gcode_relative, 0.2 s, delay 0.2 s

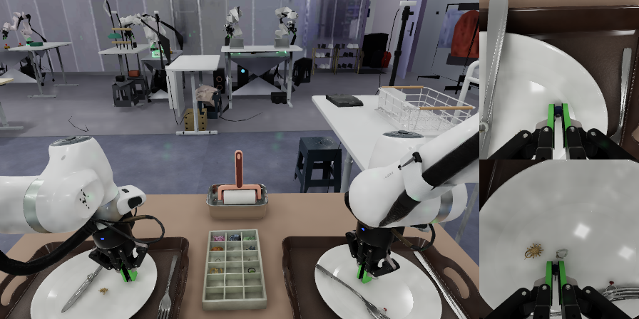R 422 -280 22, 0 0 -100, -90 -43 -1, 10. L 422 261 25, 5 -11 -99, 0 -99 11, 12. Camera -99 -4 572, 90 1 -44, 1 -100 -1

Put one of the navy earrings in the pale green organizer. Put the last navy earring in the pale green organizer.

T1 G91 G1 X0.1 Y-0.3 Z22.5 A0.0 B0.0 C0.0 S0.0
T2 G91 G1 X0.1 Y0.3 Z21.0 A0.0 B0.0 C0.0 S0.0
